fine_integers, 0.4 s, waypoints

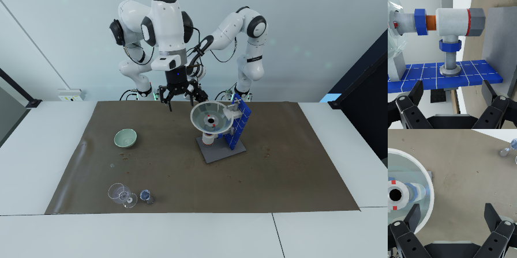R 604 -66 416, 33 12 -94, 31 -95 -1, 87. L 390 82 174, 89 45 -13, -13 -4 -99, 87. Camera 1044 -33 878, -59 3 -81, 2 100 2
60423,-6588,41597,-29941,-4740,-5348,8727,39019,8184,17386,-14972,9459,-7984,8748

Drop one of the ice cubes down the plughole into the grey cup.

60875,-9784,41632,-29894,-5331,-5287,8758,39019,8186,17390,-14985,9451,-7968,8717
